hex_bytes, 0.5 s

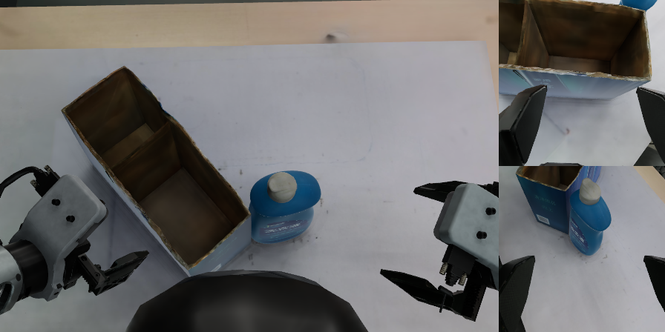R 153 527 123, -68 63 37, 45 -4 89, 82. L -137 575 136, 54 70 46, 68 -4 -74, 69. Camera 784, 0 94 34, 100 0 0

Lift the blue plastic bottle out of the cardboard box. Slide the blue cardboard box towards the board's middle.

84D85294B8B58AF7CF0008398F089B7DB7C7862430
